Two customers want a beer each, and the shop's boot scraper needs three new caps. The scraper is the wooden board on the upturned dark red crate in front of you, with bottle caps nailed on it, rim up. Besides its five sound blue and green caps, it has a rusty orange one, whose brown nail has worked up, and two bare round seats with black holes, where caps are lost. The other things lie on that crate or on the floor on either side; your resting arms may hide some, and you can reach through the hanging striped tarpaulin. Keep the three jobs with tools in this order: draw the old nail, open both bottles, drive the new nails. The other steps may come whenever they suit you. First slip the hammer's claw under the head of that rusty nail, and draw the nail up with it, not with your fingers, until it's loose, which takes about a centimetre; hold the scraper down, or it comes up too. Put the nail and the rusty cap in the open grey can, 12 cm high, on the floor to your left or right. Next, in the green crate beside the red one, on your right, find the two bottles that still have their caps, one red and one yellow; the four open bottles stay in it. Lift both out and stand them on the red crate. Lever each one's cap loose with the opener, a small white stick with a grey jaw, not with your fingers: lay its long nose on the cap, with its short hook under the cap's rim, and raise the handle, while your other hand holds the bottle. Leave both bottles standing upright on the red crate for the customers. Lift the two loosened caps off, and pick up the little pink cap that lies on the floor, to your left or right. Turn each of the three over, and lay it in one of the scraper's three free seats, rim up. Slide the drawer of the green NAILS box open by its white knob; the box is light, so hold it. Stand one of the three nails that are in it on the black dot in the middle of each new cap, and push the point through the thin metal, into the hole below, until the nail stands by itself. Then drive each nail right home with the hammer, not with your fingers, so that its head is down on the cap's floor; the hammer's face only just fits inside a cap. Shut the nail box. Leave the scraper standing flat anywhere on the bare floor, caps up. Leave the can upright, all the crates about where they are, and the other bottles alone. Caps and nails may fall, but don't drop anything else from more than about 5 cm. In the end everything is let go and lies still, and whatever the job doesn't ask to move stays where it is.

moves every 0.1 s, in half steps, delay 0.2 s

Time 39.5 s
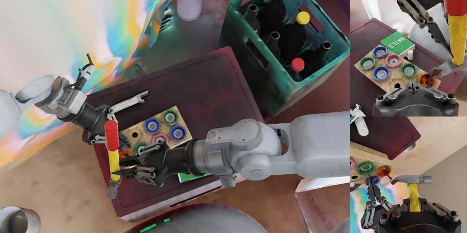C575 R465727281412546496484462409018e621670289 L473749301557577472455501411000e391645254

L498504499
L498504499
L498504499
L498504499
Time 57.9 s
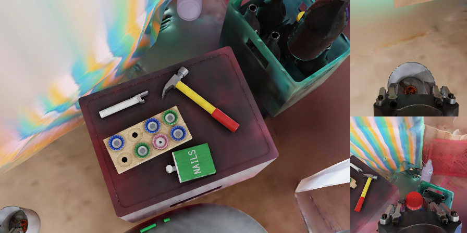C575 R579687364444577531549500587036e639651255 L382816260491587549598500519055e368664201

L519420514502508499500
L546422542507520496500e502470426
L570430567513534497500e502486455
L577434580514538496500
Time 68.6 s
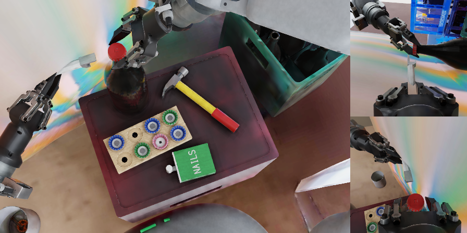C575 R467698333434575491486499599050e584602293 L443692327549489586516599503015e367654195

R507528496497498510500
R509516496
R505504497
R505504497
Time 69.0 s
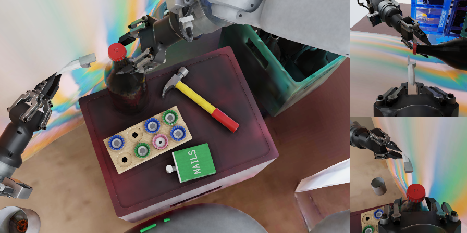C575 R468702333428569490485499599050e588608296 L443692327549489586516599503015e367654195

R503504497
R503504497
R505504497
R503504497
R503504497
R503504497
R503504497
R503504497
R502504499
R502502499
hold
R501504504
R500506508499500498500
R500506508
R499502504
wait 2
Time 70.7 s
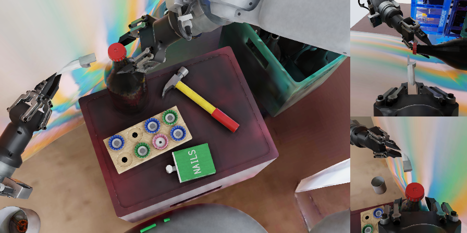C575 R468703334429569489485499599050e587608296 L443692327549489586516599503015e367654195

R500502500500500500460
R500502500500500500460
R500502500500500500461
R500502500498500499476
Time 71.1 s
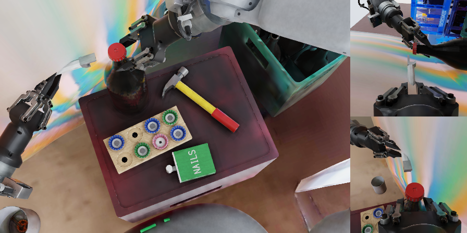C575 R468703334429569489485499599026e587608296 L443692327549489586516599503015e367654195

R500502500498500499476
R500502500500500500476
hold
hold
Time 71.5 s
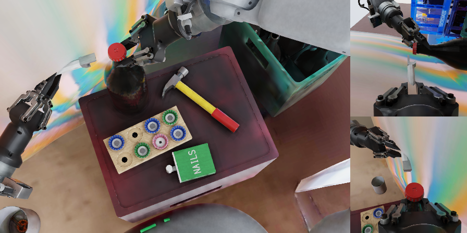C575 R468703334429569489485500599025e587608296 L443692327549489586516599503015e367654196

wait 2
L509502507
L519502516498498499490
L532502519
L543502518498498499490
L542500512
L538498506
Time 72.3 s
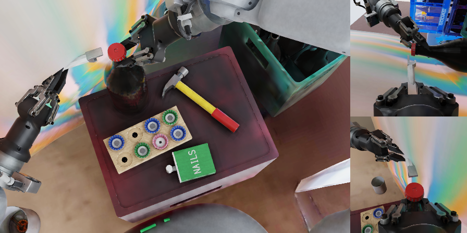C575 R467703334429569489485500599025e587608296 L448693331548490587516599502015e367654201

L520492502496500513490
L510484501492500527490
L507478498491502533490
L505474495490502537490e499482458
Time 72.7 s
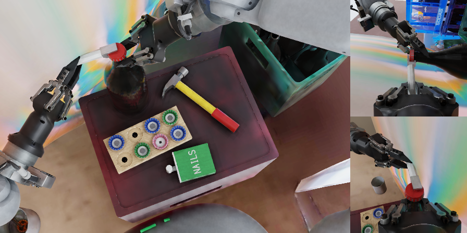C575 R468703334429569489485500599025e587608296 L453692333548497588507600500016e368652203

L507470496491500539490e500482465
L507468496492500537490
L511470497490502537490
L513470499491502539490
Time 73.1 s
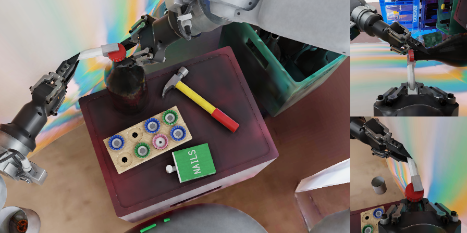C575 R467703334429569489485500599025e587608296 L453687333546517587479597492016e368646197

L506472500493500531490
L503476497495500524490
L485478494497500512490
L474476491
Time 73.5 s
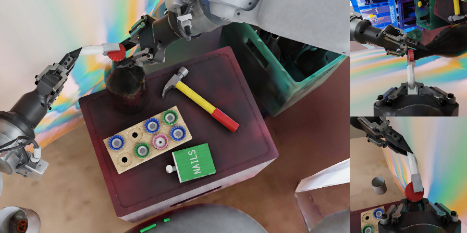C575 R467703334429569489485500599025e587608296 L454682333540532586457589486016e369641196

L463480492
L466482495e497524468
L474486497
L482490499
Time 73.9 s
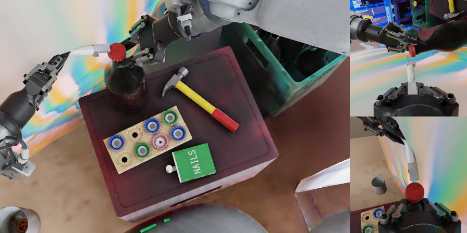C575 R467703334429569489485500599025e587608296 L449678331541533585456589486016e369641192

L490496499
L494496500
L496496501
L496498501
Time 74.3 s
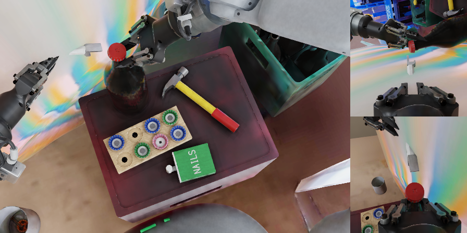C575 R467703334429569489485500599025e587608296 L447678330541533585456589486016e369643189

L498498499
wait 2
R500500500500500500531
R500500500500500500531
R500498500500500500526
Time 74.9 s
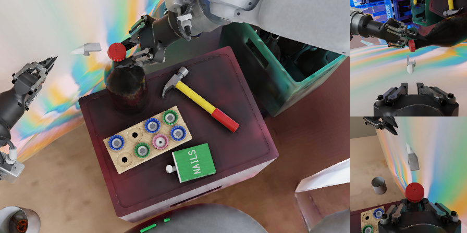C575 R468703334429569489485500599028e587608296 L447677330540533585456589486016e369643189

R498496499500500500509
R498496499
R498496499
R498494499
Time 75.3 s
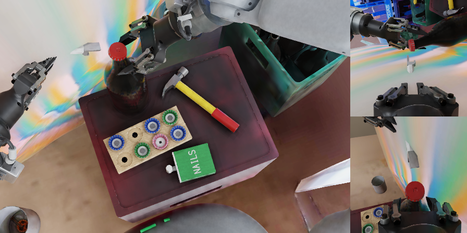C575 R468704334429570489485500599054e588608296 L446677330540533585456589486016e369643189

R498494499
R512482501
R526468503
R553458513501502502500
R574456517501506504500
R595498524498516508500
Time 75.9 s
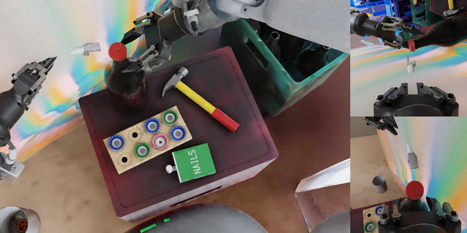C575 R473699335429570489485500599054e593608292 L447677330540533585456589486016e369643189

R606542528497522512500
R613566527493526510500
R608564528490528507500
R605564531489532503500
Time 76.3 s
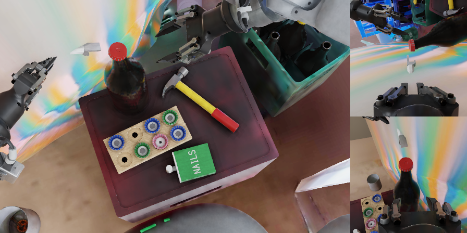C575 R494704341425566499499501600054e609615285 L447677330540533585456589486016e369643189

R606566536489534501500
R604568535490540497500
R604570537489546495500e545538457
R599570532493548494500e543536452
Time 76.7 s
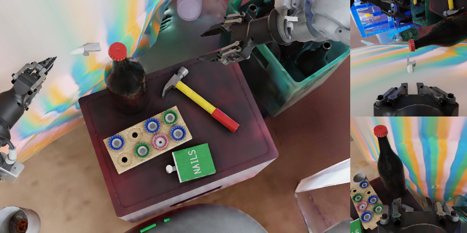C575 R517718350427567514524507597054e622625276 L447677330540533585456589486016e369643189

R602572535496552493500
R598572529497558495500
R598574529502560494500
R594578526504558495500
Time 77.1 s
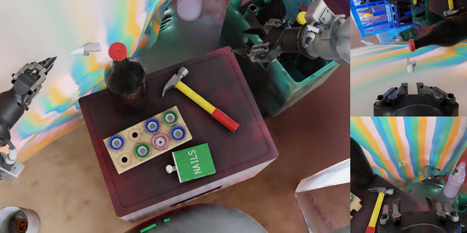C575 R539731360442571540560506579054e630631268 L447677330540533585456589486016e369643189

R594578528507558498500
R588578535506554500500e522574496
R583580538504548501500e524600496
R577580551503540503500
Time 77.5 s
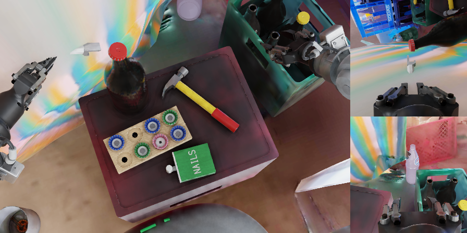C575 R560746368467570563588499547054e633640265 L447677330540533585456589486016e369643189

R575582558499532502500
R575582567496524501500
R573580574495520503500
R560566567495514503500
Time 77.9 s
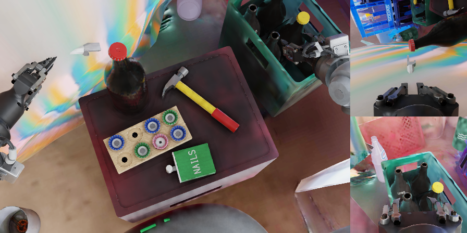C575 R577763378483571568596498526054e636662264 L447677330540533585456589486016e369643189

R545556554493510502500
R529536539495506503500
R520526526497506503500
R509514513
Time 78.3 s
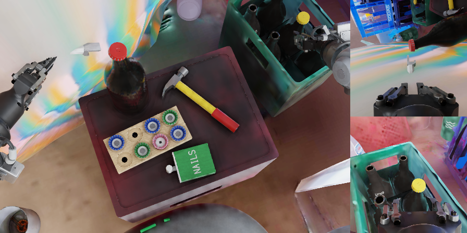C575 R587774389487574566598499520054e634680264 L447677330540533585456589486016e369643189

R500504506e498498508
R497498503e500492506
hold
R499496502
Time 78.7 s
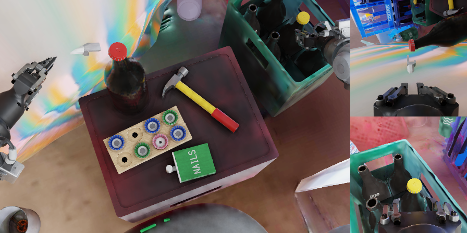C575 R588777391488574566598500518054e632683266 L447677330540533585456589486015e369643189

R499496502
R499496504
R497496503
R498498501
R498498501
R497498503
R497496503
R498498501
R497506512500500500495
R494516521500500500495
R491526533
R490534535
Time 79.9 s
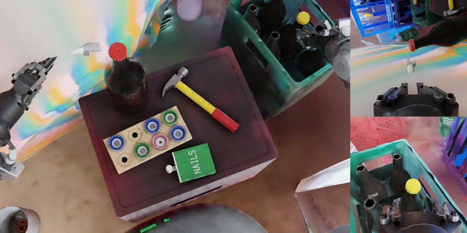C575 R589778393489574566598499518051e631686267 L447677330540533585456589486015e369643189

R492532529
R492526523
R493518517e486506519
R494512513e491498518
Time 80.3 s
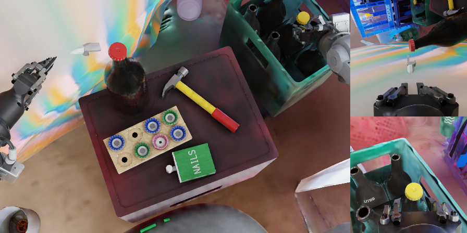C575 R588784398489574566598499518050e627692270 L447677330540533585456589486015e369643189

R498510506
R500506506
R496500507
R496498505
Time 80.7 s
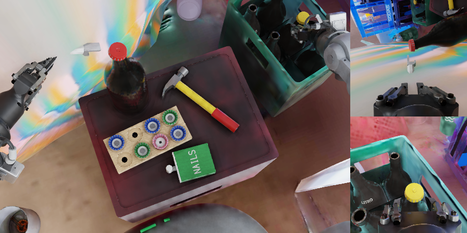C575 R588786400489575566598499518050e625693272 L447677330540533585456589486015e369643189

R496496505
R495498503
R495498503
R495498503
R495498503
R495498503
R497498503
hold
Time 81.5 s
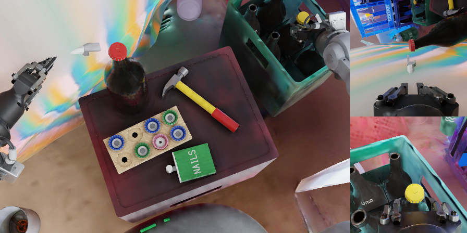C575 R587786400488575566598500518050e625693272 L447677330540533585456589486015e369643189

hold
hold
R500498500500502500460
R500498500500502500460
R498500499500500500462
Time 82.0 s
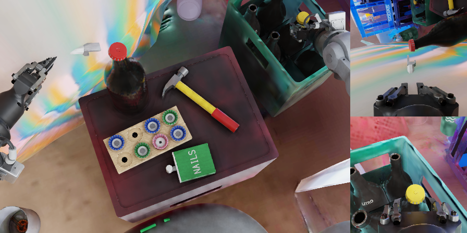C575 R588786400489574566598499518039e625694272 L447677330540533585456589486015e369643189

R496500499502500501475
R498500499500500500475
R498498499500500500475
R498486499 L524488505495502495490
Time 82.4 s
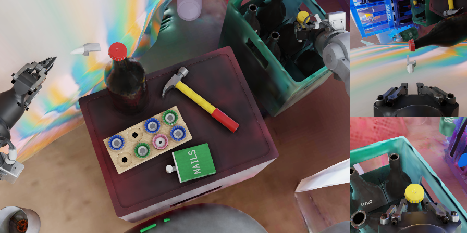C575 R587786400489574566599499517026e625693272 L447677330540533585456589486015e369643190

R498474499 L549474510491506487490
R498430501 L580460518486508477490
R500388508 L598458521480508467490
R502352515506488500490e535408495 L611486520483506470490
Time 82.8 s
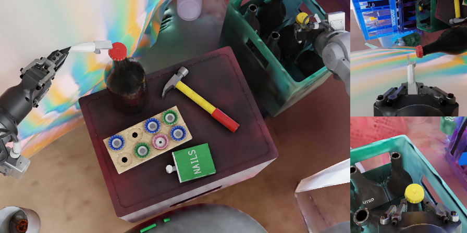C575 R587783398489576564599500517026e627689272 L456673331547535581466592480015e370640197

R500340515506478500490e535396493 L609518518487500473490e512502597
R507340510504474499490 L612540521499494481490e516520613
R509348507502470499490 L617538526514488485490
R508346508504470499490 L610556531524490480490
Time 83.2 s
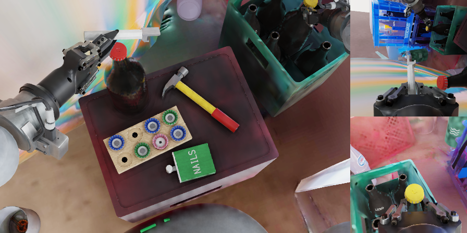C575 R586756399480575563595500530026e632675270 L478673337552530580485595474015e373639217

R505338512506472502490 L596570537531492471490
R509340513512470503490 L559584535525492470490
R517410507506484500490 L524554519511498484490
R517474505495502496490 L497524510
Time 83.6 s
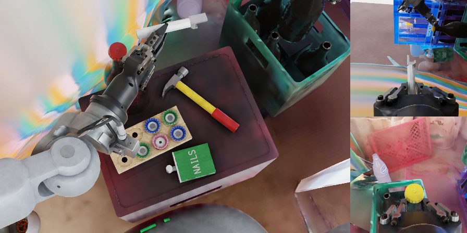C575 R584726399463573558585500553026e634665269 L498684344550503587504600495015e380651239

R502456501498490499490e498470508 L506520516510498486490
R501446498498486499490e495462509 L508522515510498486490
R511462499495496496490e495448511 L504530507
R510434494493486494490e487422517 L502508509505500495490
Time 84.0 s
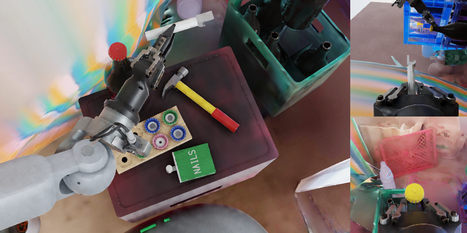C575 R585717400460572557582499557026e634659269 L499690346549496587512599498015e383662245

R503386490493474496490e480406526 L507520510509500490490
R489354478495466495490e482406520 L504522507504498493490
R484342469500466494490e485414510 L501512504
R446402450501480496490e496420478
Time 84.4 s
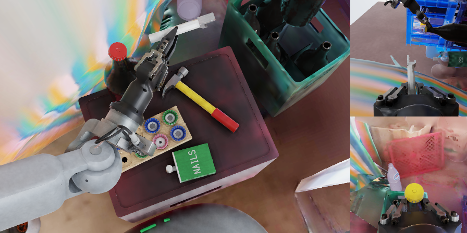C575 R581705398454574549574501568026e633651270 L499692347548491587516599502015e385667247

R403478438
R381534413497492497490
R383542405495488496490
R384518411498484499490e500470479
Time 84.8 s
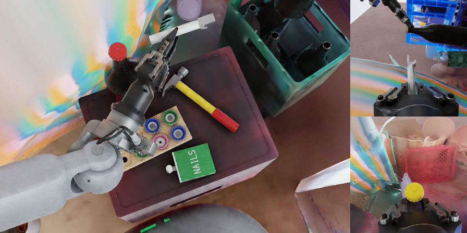C575 R566693387451574546567499574027e632637267 L499692348548490587516599502016e385668247

R382500409500478500490e496468484
R385492412502488499490
R387486414502500501490
R401486423502508501490e482440483
